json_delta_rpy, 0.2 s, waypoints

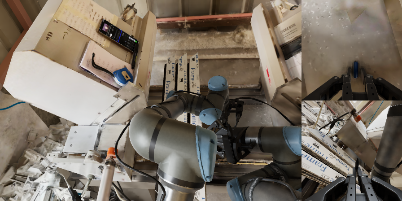R 441 -31 292, 30 81 -51, 64 22 73, 7. L 659 -159 18, -6 -20 -98, -97 25 0, 30. Camera 3 9 1060, 61 16 -78, 9 -99 -13

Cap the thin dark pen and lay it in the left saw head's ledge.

{"right": {"position": {"x": 0.6, "y": 0.1, "z": -0.5}, "rotation": {"roll": 0.0, "pitch": 0.0, "yaw": 0.1}, "grip": 0.00}, "left": {"position": {"x": 0.0, "y": 0.0, "z": -3.6}, "rotation": {"roll": 0.0, "pitch": 0.1, "yaw": -0.9}, "grip": 0.00}}
